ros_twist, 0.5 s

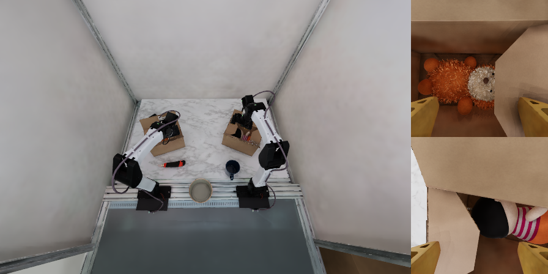R 379 -231 186, 25 12 -96, -28 -94 -19, 75. L 340 224 159, 47 17 -87, 35 -94 0, 75. Camera -157 1 984, 49 -1 -87, -1 -100 1

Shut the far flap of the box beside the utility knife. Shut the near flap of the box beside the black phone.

right_twist: {linear: {x: 0.005, y: 0.001, z: 0.006}, angular: {x: 0.00, y: -0.02, z: 0.00}}
right_gripper: {position: 0.075}
left_twist: {linear: {x: -0.021, y: 0.004, z: 0.041}, angular: {x: 0.03, y: 0.08, z: 0.00}}
left_gripper: {position: 0.075}
